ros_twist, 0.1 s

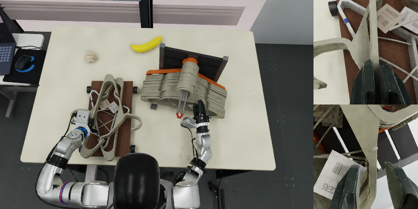R 378 -221 171, 97 14 18, -10 -45 89, 29. L 314 241 115, 73 -15 -66, -19 -98 1, 6. Camera -11 -45 1102, 38 0 -93, 1 -100 0

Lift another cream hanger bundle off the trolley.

right_twist: {linear: {x: 0.004, y: -0.001, z: 0.003}, angular: {x: 0.00, y: 0.00, z: 0.00}}
right_gripper: {position: 0.034}
left_twist: {linear: {x: 0.000, y: 0.000, z: 0.000}, angular: {x: 0.00, y: 0.00, z: 0.00}}
left_gripper: {position: 0.000}
